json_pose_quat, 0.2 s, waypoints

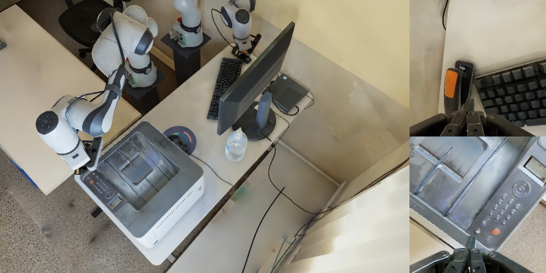R 379 -779 330, 2 1 -100, 59 -81 0, 0. L 344 251 114, -10 26 -96, 16 -95 -27, 0. Camera 1007 -816 1449, -30 35 -89, 75 67 0
{"right": {"position": [0.379, -0.779, 0.330], "rotation": [0.002, -0.951, -0.310, -0.012], "gripper": 0.000}, "left": {"position": [0.344, 0.251, 0.114], "rotation": [0.134, -0.986, -0.088, 0.040], "gripper": 0.000}}

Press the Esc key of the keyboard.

{"right": {"position": [0.394, -0.820, 0.328], "rotation": [0.002, -0.939, -0.343, -0.001]}, "left": {"position": [0.345, 0.251, 0.114], "rotation": [0.135, -0.986, -0.089, 0.039]}}
